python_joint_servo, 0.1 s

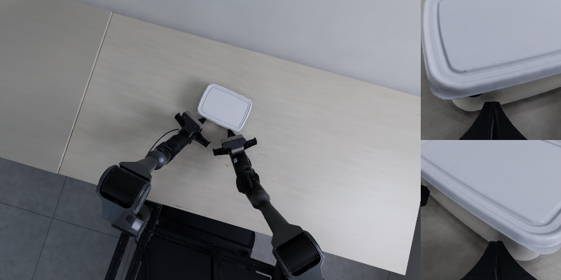R joints 49 131 -70 34 -24 -22, 396 83 27, 69 46 -57, 56 -83 1, 0. L joints -8 118 -37 23 -42 -8, 407 196 26, 74 -34 -58, -41 -91 1, 0. Camera 281 122 880, 8 3 -100, 32 -95 0
right.servo_j([0.863, 2.287, -1.226, 0.585, -0.411, -0.389])
right.gripper.move(0.000)
left.servo_j([-0.132, 2.051, -0.638, 0.395, -0.726, -0.133])
left.gripper.move(0.000)

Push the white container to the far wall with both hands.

right.servo_j([0.742, 2.371, -1.407, 0.434, -0.318, -0.326])
left.servo_j([-0.123, 2.143, -0.850, 0.446, -0.639, -0.215])
